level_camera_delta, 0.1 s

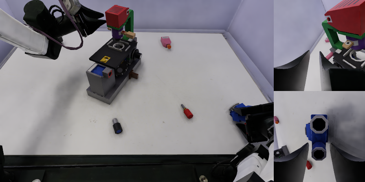R 353 445 271, 21 61 76, 29 70 -65, 52. L -124 273 580, 89 -21 41, 46 46 -76, 23. Camera 483, 2 76 65, 100 -3 0

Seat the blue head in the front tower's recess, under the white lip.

R500500500500500500460 L500500500500500500501
